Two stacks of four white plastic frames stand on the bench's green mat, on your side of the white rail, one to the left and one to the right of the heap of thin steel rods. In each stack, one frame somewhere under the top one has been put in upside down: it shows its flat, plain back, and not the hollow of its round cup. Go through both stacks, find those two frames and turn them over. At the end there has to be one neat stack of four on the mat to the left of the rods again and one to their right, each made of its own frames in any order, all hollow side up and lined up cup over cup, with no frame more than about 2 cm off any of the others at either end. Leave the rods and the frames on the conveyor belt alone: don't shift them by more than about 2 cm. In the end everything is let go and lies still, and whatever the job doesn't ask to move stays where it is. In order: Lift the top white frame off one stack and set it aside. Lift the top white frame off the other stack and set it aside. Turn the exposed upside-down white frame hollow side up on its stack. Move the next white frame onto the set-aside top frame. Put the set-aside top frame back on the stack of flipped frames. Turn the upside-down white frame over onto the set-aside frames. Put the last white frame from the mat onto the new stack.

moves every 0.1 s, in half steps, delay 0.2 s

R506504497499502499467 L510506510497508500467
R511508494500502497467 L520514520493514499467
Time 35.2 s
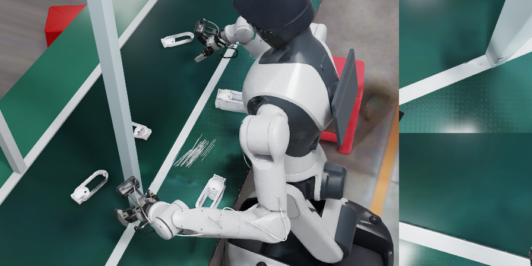C551 R491860652418556510512500599121e602854601 L443855460440556557569500573121e555842435

R521516487500504494479 L533524535489524497478e518472462
R528520483498506493500 L544530546486532497495e518464450
R520516486497502494500 L534524531490522496500
R524518484497504494500 L534524531491520497500
R535524481497506492500 L543528539489528497500e509468465
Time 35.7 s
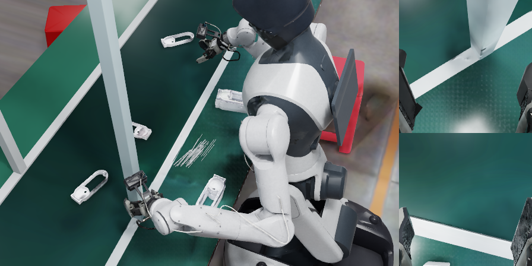C551 R495863649420559512515500599089e605854598 L449859467451561562580504560088e557838429

R528522483498504493500 L534520531491522497500e507462456
R528522483498506493500 L540524528489522497500
R535524478497508492500e535494481 L549530536487528499500
R527520478497504494500e531492488 L537522531493522499500e500466466
R528522480498504493500 L540522528491522497500
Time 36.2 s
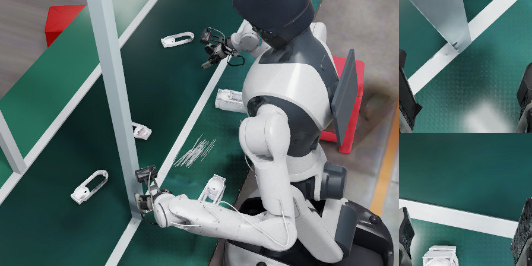C551 R502868645425564515520501598089e610854593 L459865475464568564590508542088e558832423

R535526478498506490500 L551530533487528496500
R527522478497504492500 L543522531490522496500e487458465
R527522478497504494500 L546522528489522497500
R534524477497506492500 L556528532487528499500
R529522478497504492500 L546522531491524497500e481466473
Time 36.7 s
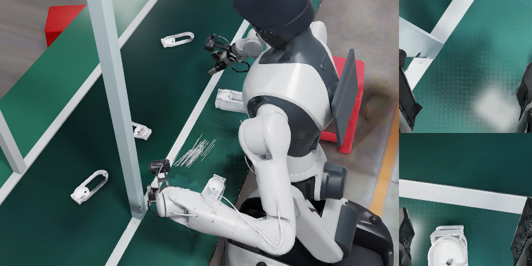C551 R509873641430569517525501597089e617853588 L469871482479574564597509522088e556823415

R527520478498504493500e527488487 L546522528491524497500e474460472
R532524478497506492500e532486481 L556526529489528497500
R528522480498504493500 L551522528491522497500
R528522480498504493500 L550522526491522497500e467466479
R532524476496506493500 L556524529489526497500e452454475
